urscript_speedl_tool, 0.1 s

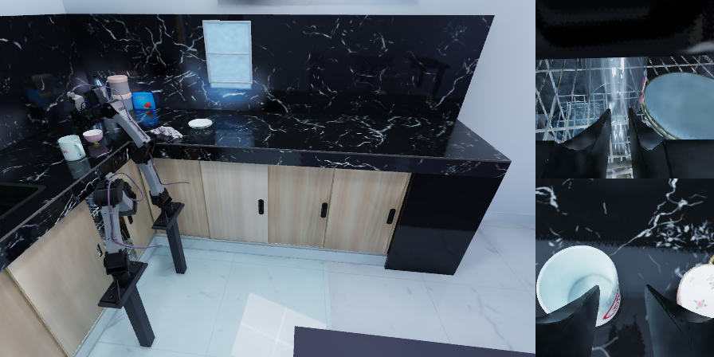R -936 517 1310, -95 32 2, 2 0 100, 42. L -876 843 1217, -96 -17 23, 24 -5 97, 16. Camera 649, 0 52 85, 100 0 0

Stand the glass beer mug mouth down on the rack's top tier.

speedl(in_tool([0.000, 0.000, 0.000, 0.00, 0.00, 0.00]), a=5) # right
rq_move(133) # right
speedl(in_tool([-0.003, -0.005, -0.001, -0.01, -0.03, 0.03]), a=5) # left
rq_move(255) # left
